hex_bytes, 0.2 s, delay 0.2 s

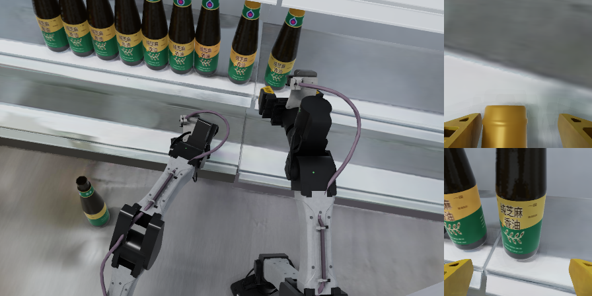R 210 623 568, -6 18 98, 100 0 7, 78. L -11 964 632, -11 72 68, 99 1 15, 60. Camera 1108, 8 84 54, 100 -10 0

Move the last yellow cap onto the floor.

7FF7F67FC8008008002808047FB8008008008005BB
